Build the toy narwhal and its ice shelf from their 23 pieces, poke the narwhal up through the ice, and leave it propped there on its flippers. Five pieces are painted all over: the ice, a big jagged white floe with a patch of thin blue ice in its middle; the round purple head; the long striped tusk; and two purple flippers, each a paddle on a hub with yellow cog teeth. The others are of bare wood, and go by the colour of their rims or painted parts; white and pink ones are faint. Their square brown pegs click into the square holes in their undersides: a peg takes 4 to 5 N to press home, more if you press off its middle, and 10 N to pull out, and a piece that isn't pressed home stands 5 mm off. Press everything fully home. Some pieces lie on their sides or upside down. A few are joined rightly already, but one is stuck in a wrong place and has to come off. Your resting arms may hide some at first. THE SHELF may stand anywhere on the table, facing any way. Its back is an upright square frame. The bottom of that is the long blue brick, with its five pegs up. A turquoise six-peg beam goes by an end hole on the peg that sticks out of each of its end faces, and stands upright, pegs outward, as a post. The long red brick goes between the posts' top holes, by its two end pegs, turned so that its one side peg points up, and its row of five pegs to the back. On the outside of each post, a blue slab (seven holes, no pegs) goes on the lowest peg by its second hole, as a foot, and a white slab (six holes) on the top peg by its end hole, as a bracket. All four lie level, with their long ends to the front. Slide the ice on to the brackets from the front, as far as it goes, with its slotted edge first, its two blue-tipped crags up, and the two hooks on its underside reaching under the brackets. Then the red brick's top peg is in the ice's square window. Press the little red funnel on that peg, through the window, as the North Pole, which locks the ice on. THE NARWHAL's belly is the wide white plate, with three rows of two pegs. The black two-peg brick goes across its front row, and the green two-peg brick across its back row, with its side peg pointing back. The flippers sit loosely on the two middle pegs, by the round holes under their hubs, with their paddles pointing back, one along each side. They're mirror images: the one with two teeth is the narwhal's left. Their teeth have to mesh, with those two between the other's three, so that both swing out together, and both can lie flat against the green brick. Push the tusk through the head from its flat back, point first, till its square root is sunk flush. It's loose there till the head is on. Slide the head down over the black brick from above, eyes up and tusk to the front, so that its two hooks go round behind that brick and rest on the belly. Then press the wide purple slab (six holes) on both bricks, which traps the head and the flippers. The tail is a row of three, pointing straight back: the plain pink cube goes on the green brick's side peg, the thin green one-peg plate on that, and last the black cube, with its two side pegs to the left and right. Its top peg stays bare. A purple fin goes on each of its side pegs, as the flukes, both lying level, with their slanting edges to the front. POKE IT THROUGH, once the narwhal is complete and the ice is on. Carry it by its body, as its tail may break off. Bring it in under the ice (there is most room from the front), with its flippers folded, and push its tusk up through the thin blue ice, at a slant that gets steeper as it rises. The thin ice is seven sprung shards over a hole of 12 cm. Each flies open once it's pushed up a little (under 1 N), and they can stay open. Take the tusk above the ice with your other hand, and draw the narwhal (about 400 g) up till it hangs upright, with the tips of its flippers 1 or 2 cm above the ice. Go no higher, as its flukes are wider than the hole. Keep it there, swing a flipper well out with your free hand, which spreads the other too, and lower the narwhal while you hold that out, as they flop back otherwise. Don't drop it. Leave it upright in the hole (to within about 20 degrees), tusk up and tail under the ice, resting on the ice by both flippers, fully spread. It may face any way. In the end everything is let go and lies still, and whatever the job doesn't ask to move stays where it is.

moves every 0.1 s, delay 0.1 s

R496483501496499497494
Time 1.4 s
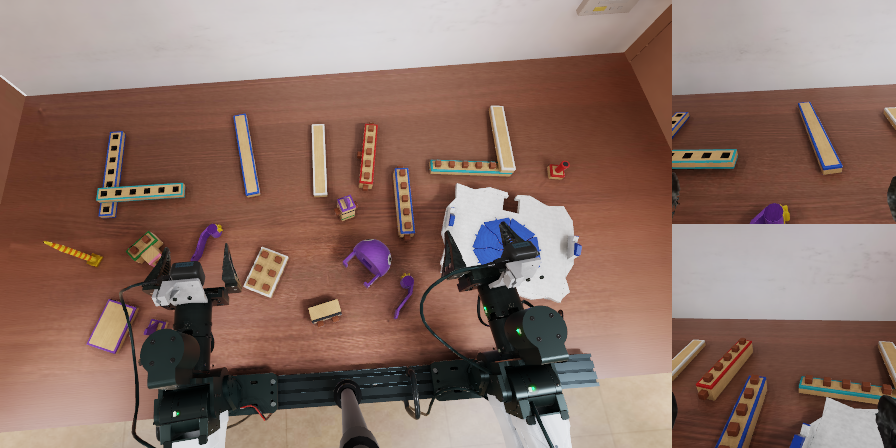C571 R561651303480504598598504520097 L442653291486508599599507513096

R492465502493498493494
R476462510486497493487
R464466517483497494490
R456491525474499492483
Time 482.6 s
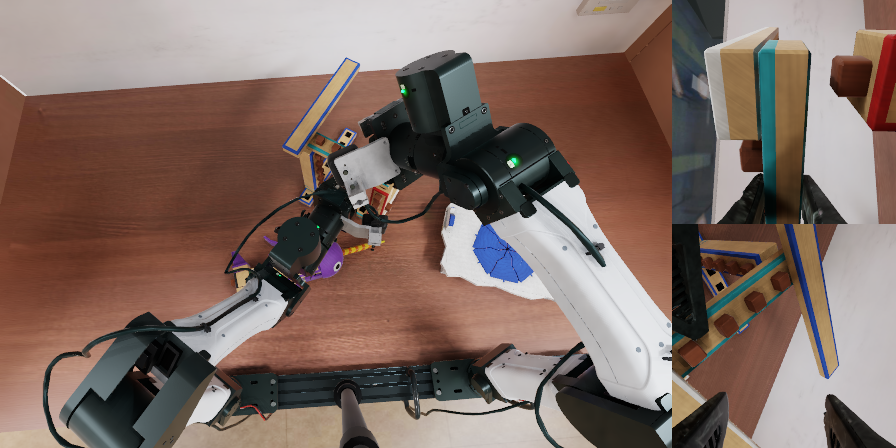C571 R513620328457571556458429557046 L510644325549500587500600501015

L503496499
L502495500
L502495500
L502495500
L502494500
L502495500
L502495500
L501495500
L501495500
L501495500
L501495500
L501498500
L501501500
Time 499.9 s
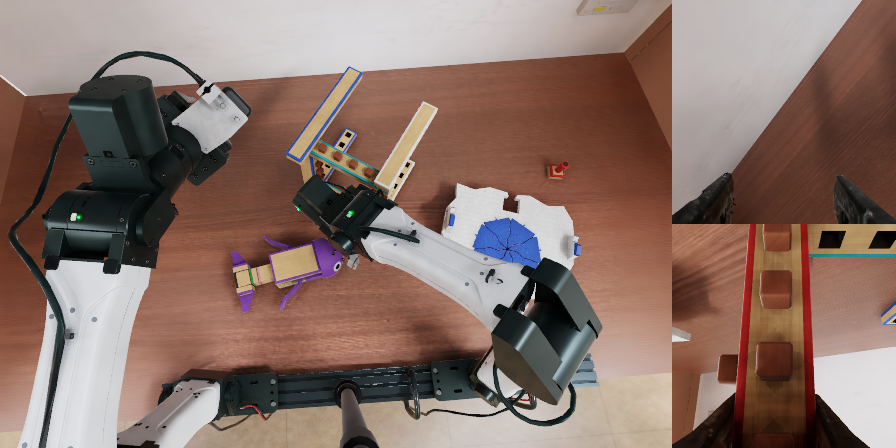C571 R523666323534571561413499549031 L455611329502553585563565458045

R501502500
R501502500
R501502500
R498480501502500502490
R496458503504500505490
R496443503504500505490
R496432505506499507490
R496436509509506518490
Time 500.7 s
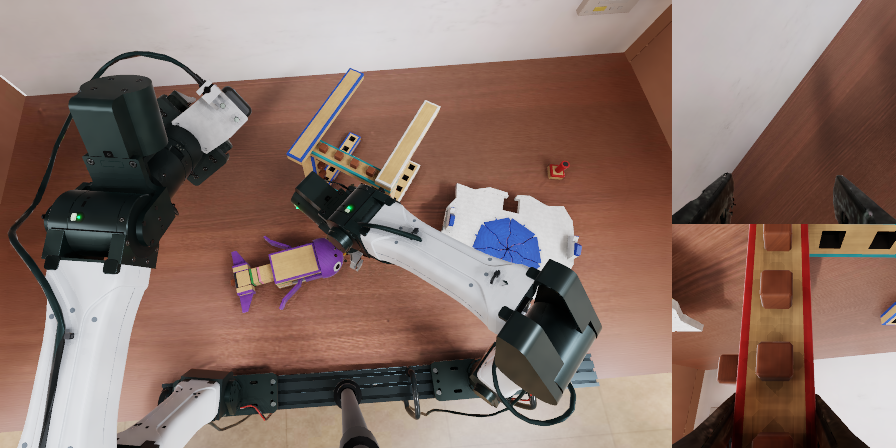C571 R524661321537574557412507548031 L455611329502553585563565458045

R497440512511513529490
R498442511512518535490
R501440512514522539490
R498437514516524541490
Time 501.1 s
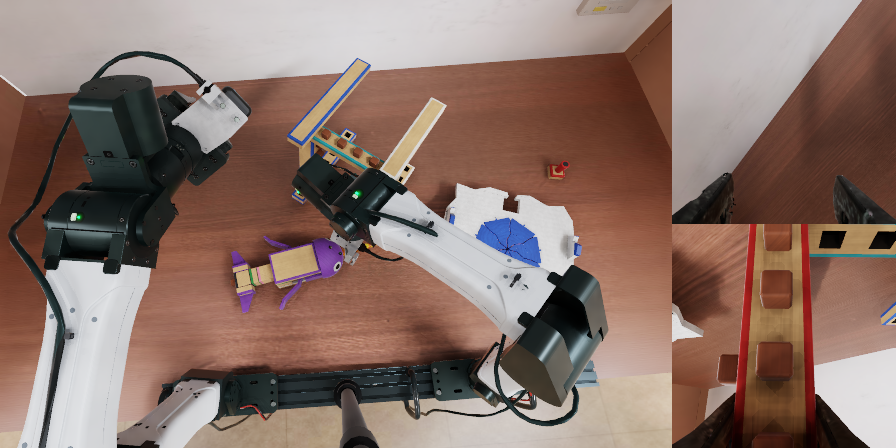C571 R523656322528580553418491557031 L455611329502553585563565458045

R494436516516524542490
R493436517515524542490
R494436516515524542490
R495436515514524542490
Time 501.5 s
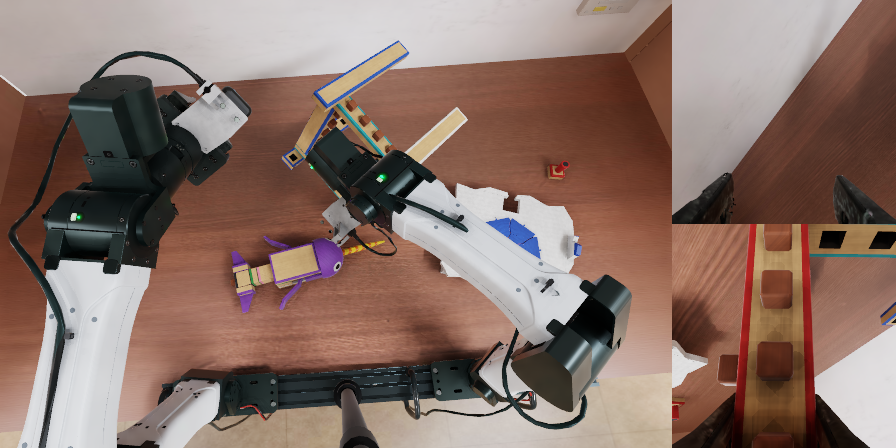C571 R521651324515585550438468572031 L455611329502553585563565458045

R495434515513524542490
R494433515512523542490
R493432516512523542490
R493432515511522542490
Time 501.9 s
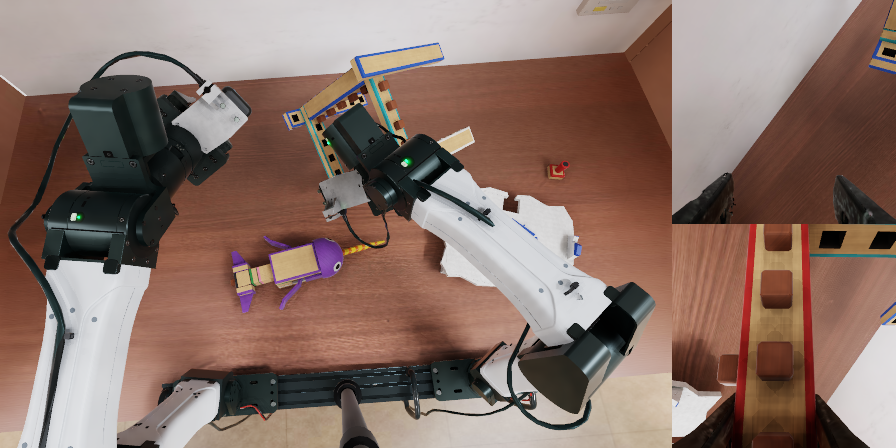C571 R519647327501587549467454583031 L455611329502553585563565458045

R493431515510522542490
R493430515510521542490
R492429515509520542490
R492428514509519542490
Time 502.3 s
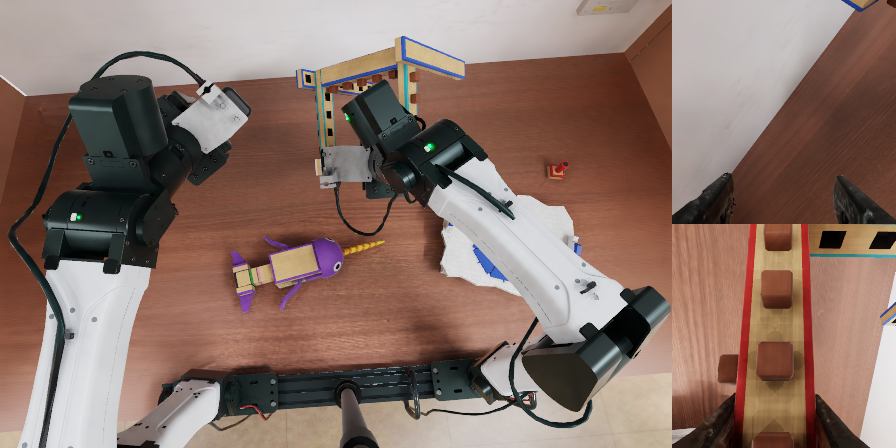C571 R517643331486587548500452588031 L455611329502553585563565458045

R492427514508519542490
R490434517505518540490
R489441519503518539490
R488441520503516539490
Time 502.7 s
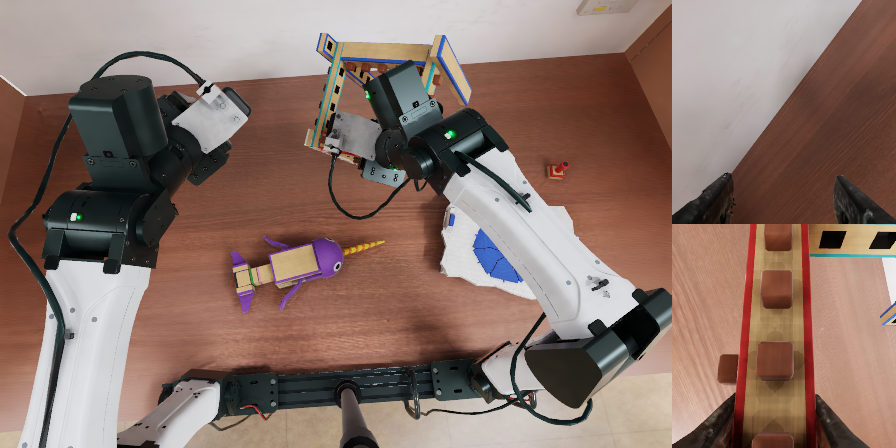C571 R514639335470583548531461587031 L455611329502553585563565458045

R488442519501515539490
R489454516497514537490
R489465514494514536490
R488463514494512536490
